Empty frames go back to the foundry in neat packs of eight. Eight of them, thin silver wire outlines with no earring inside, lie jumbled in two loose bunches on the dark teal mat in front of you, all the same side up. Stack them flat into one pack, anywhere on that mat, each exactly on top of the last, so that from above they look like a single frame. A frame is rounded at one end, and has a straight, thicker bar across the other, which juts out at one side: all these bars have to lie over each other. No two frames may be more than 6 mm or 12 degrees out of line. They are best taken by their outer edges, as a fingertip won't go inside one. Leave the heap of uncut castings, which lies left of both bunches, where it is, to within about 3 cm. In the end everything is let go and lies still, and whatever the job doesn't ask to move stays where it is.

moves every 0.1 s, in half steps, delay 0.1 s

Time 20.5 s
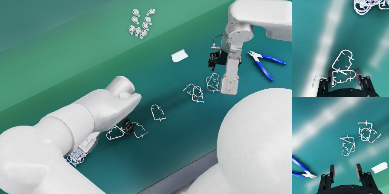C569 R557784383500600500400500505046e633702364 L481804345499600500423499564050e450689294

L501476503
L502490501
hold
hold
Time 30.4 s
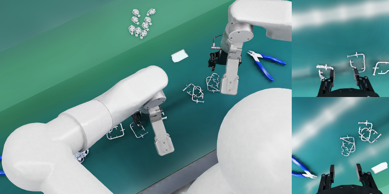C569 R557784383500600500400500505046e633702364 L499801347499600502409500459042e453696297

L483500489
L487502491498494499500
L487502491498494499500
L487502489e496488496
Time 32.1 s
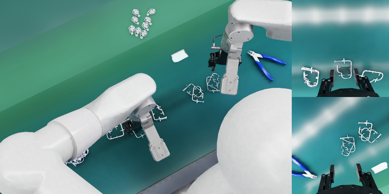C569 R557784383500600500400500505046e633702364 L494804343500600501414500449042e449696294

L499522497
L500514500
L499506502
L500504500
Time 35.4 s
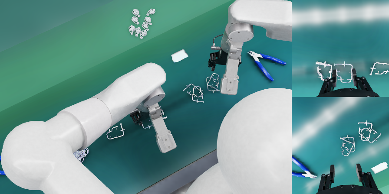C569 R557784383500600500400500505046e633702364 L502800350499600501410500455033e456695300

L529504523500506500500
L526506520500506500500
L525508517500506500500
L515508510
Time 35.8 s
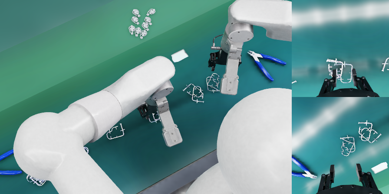C569 R557784383500600500400500505046e633702364 L507801354499600501409500459033e460696304

L512510508500504500500
L512510508500506500500
L511510505
L506512505500504500500
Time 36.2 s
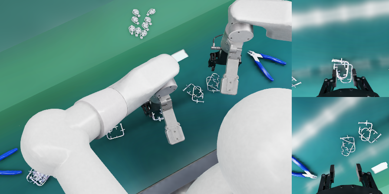C569 R557784383500600500400500505046e633702364 L508802356499600501408500461033e462698305

L505512503500506500500
L505512503
L504512502500506500500
L504512500500506500500
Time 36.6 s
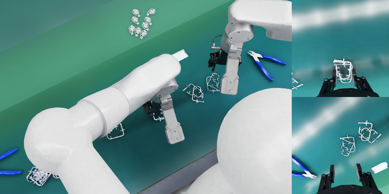C569 R557784383500600500400500505046e633702364 L509804357499600501406500465033e463699306

L503510499
L503508499
L501506498
L501504498
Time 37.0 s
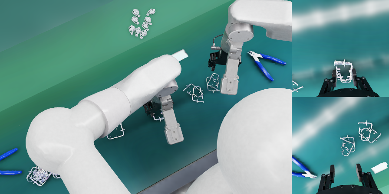C569 R557784383500600500400500505046e633702364 L509804357499600501406500466033e464699306

L501504498
L501504498
L501504498
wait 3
L500500500500500500514
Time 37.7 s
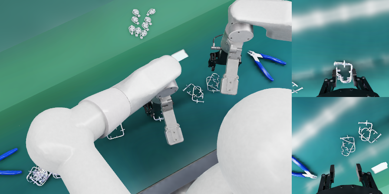C569 R557784383500600500400500505046e633702364 L509805357499600501406500466034e464699306

L500498500500500500510
L500496500500500500506
L500492500
L494486499500484500500
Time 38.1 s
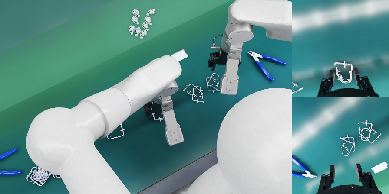C569 R557784383500600500400500505046e633702364 L509804356499600501407500464042e462699305

L488480496500468500500
L466480487500462500500
L450480479501460498500
L441486475501460498500
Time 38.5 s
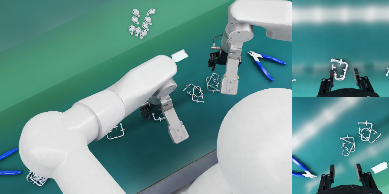C569 R557784383500600500400500505046e633702364 L504801354500600501418500443042e458698302

L445490475500460500500
L447494476500460500500
L451496478500460500500
L454498479500460500500
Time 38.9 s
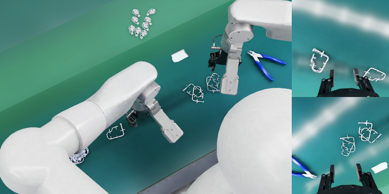C569 R557784383500600500400500505046e633702364 L493801349499600501438500422042e450697295

L459500479501462498500
L462502479501462498500
L463502479498460499500e479496474
L470502485498460499500e484496479
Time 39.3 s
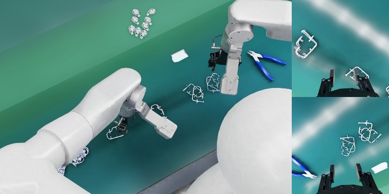C569 R557784383500600500400500505046e633702364 L485801344499600500466500406042e445697288

L468500488500462500500
L482500491501478498500
L487502491501478498500
L487502491500472500500
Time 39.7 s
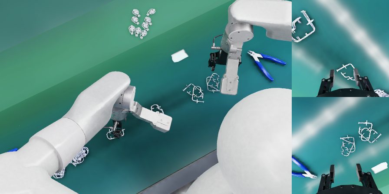C569 R557784383500600500400500505046e633702364 L480802343499600501485501401042e442698284

L487502494500476500500
L491502496501476498500
L492502494499474497500
L490502493498474499500
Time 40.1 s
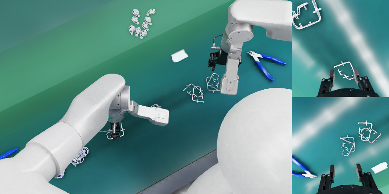C569 R557784383500600500400500505046e633702364 L478802341499600500503500400042e441700282

L491502496500468500500
L491504496501462498500
L496504496501470498500
L499502497498478499500
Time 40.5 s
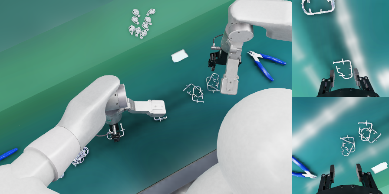C569 R557784383500600500400500505046e633702364 L476803341499600501524501403042e440702281

L503500499498488499500
hold
hold
hold
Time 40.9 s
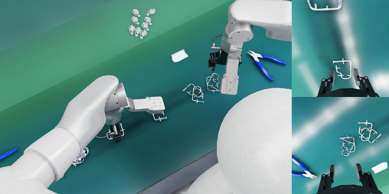C569 R557784383500600500400500505046e633702364 L477803340499600500529500404042e440703280

L500510500
L499522502
L500520500
L501514498
L500508500
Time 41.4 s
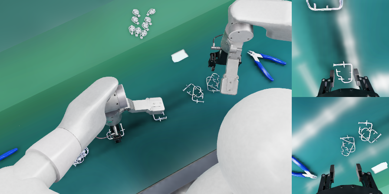C569 R557784383500600500400500505046e633702364 L477806341500600500529500404042e441705281

L500504500
L499504497500500500488
L499504497500500500488
L499504497500500500492
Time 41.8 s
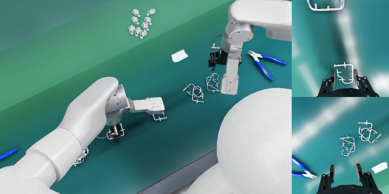C569 R557784383500600500400500505046e633702364 L477806341500600500529500404034e441705281

L499504497
L499496497
L499488497
L499474497
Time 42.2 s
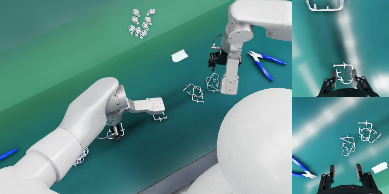C569 R557784383500600500400500505046e633702364 L477806340500600500529500404034e441704280

L496462503
L497472505
L497486505
L499494502
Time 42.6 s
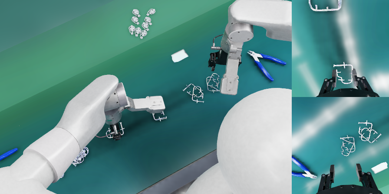C569 R557784383500600500400500505046e633702364 L477802340499600500529500404034e440702280

L499494502
L499496502
L498496504
L499496502
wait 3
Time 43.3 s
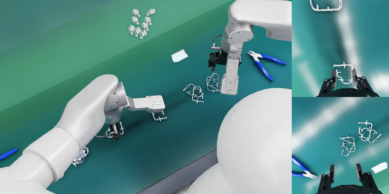C569 R557784383500600500400500505046e633702364 L477801341499600500529500404034e440701280

hold
L507498504500516500500
L516496508500532500500
L530496517500540500500
L540496522500540500500
L548496524499538502500
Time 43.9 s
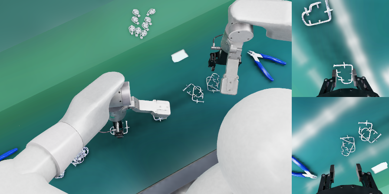C569 R557784383500600500400500505046e633702364 L484800344500600500501500400034e443699286

L550496525501538503500
L548498524502540501500
L545500522500540500500
L543502521499538502500
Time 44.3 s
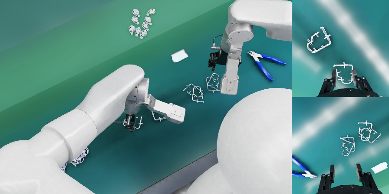C569 R557784383500600500400500505046e633702364 L492800348500600500476500403033e448698293

L540502522501538503500
L538502519500540500500
L534502517500540500500
L531504518502538501500
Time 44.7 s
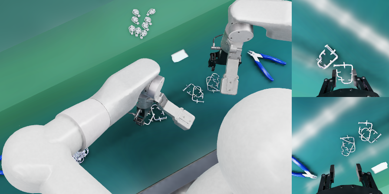C569 R557784383500600500400500505046e633702364 L500800352500600500450500414033e454697299

L530506515499538502500
L527506513499538502500e531488527
L522506513502538501500e529488523
L511504510502524501500
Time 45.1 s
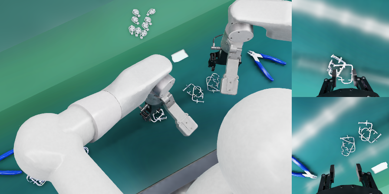C569 R557784383500600500400500505046e633702364 L506801354500600500428500431033e460696303

L508506506499522502500
L510508507499528502500
L513506506500522500500
L509508504500522500500
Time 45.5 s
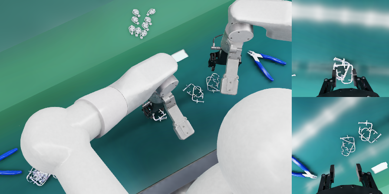C569 R557784383500600500400500505046e633702364 L508802356500600500417500445033e463696306

L507510504502528501500
L505510503500526500500
L504508500500528500500
L504508502500536500500e502516501
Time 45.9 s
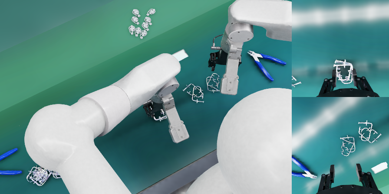C569 R557784383500600500400500505046e633702364 L509803356500600500408500460033e464696306

L502508501500522500500e499520497
L503508499
L501504498
hold
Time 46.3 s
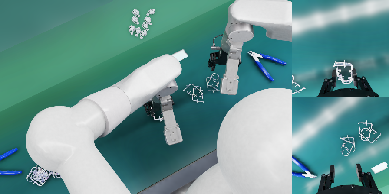C569 R557784383500600500400500505046e633702364 L510804356500600500405500469033e464698306

hold
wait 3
R491506496500510500500 L500500500499500502510
R484512492500520500500 L500498500499500502510
R472524484499522497517 L502496501500500500507
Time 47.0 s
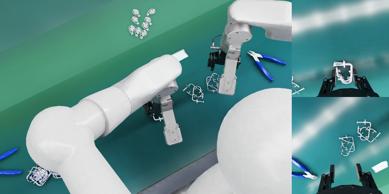C569 R555785383500600501401500513046e631702364 L509804356499600500405499469041e464698306

R464532482499522497517e457492519 L500494500
R463534479499522497512e453486521 L498484499
R467524490502522496500 L494476499e487496491
R468522488501522498500 L477466493e471486481
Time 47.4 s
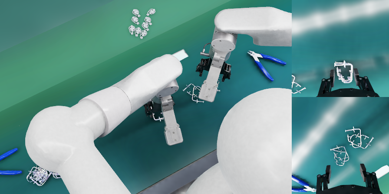C569 R548791380502600500404502530062e623702367 L509801356499600500405499469042e462697305

R470526485501522498500 L464464482
R476526486501522498500e461490512 L449462477
R479524485499520497500e461482512 L443464471
R488508501504512497500 L458478481
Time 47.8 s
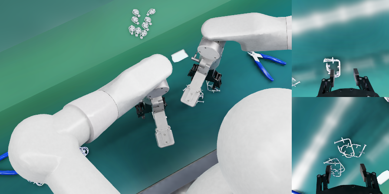C569 R543796377504600500411503545062e616703369 L500794350500600500405500469042e454692299

R485508499503514499500 L458482481
R485514495501520498500 L449478472
R485516490501522498500e470492505 L437476470
R488516492501522498500e470488505 L441480470
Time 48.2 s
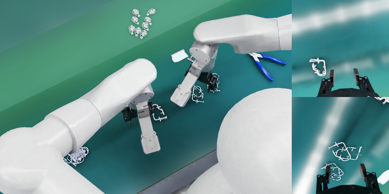C569 R540798375505600500417504556062e612702370 L491791346500600500405500469042e448689292

R492508503504522497500 L445482472
R493508501504524497500 L448484474
R495508497501518498500 L450486475
R496506498500512500500 L452486476
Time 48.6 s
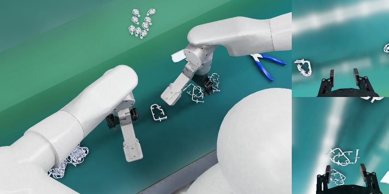C569 R539800375507600501427504569062e608701371 L480788339500600500405500469042e442686282

R499502502500508500500e490486502 L455488478
R500502500e489482504 L459488479
R499498506 L462490481
L466490483
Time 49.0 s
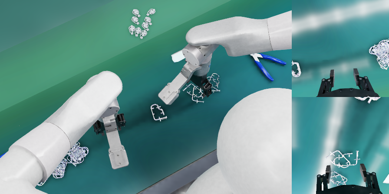C569 R539800375507600501429504570062e607700371 L472786335500600500405500469042e438685275

L468492484
L471494486
L481496493
Re493486501 L485496495
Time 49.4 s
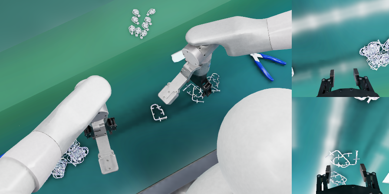C569 R539800375507600501429504570062e607700371 L468785333500600500405500469042e436684271

Re492484503 L483494494
R500496504 L484496492
L487496494
L489496495
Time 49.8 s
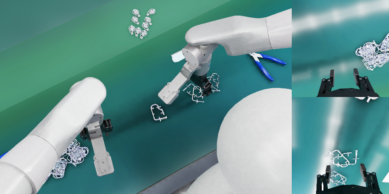C569 R539800375507600501429504570062e606698371 L466785331500600500405500469042e436684269

L488496496
L488496496
L488498496
L491498496
